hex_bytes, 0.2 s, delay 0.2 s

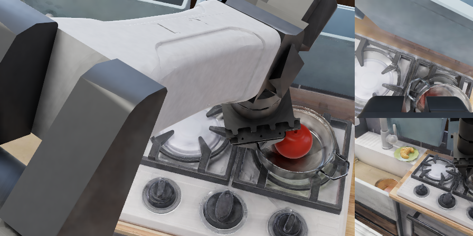R 99 551 333, 11 91 40, 99 -15 7, 3. Camera 595, 0 83 56, 100 0 0

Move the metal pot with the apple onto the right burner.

7FF802804800800800FFF
